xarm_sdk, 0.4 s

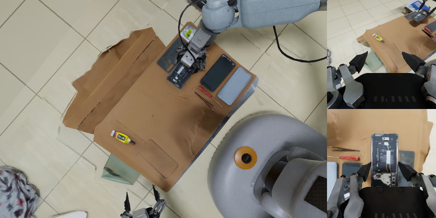R 524 -170 54, 2 41 -91, 100 -5 0, 74. L 417 306 162, 57 -45 -68, -61 -79 0, 92. Camera 476 66 966, 3 -5 -100, -83 -55 0
right.set_servo_cartesian([523.9, -169.6, 54.4, -179.9, -24.3, 86.8])
right.set_gripper_position(683)
left.set_servo_cartesian([416.7, 305.7, 161.8, 179.7, -46.8, -37.6])
left.set_gripper_position(850)

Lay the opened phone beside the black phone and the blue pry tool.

right.set_servo_cartesian([501.2, -219.0, 49.1, -179.7, -24.1, 84.8])
right.set_gripper_position(560)
left.set_servo_cartesian([416.7, 305.5, 161.9, 179.8, -46.8, -37.7])
